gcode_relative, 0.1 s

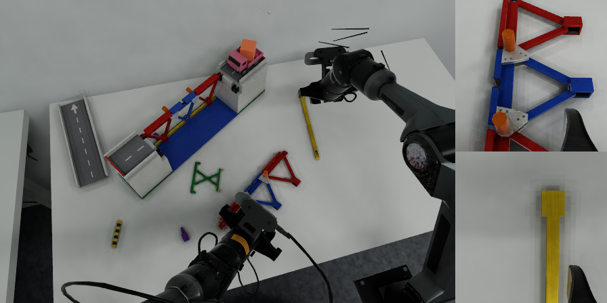R 502 -308 55, 32 -5 -95, -14 -99 0, 29. L 232 -66 64, 43 -65 -63, -83 -56 1, 37. Camera 98 54 740, 41 -11 -90, -26 -97 0

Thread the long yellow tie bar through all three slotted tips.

T1 G91 G1 X1.5 Y0.9 Z-1.1 A0.0 B0.0 C0.0 S30.5
T2 G91 G1 X1.3 Y-1.8 Z0.1 A0.0 B0.0 C0.0 S36.9
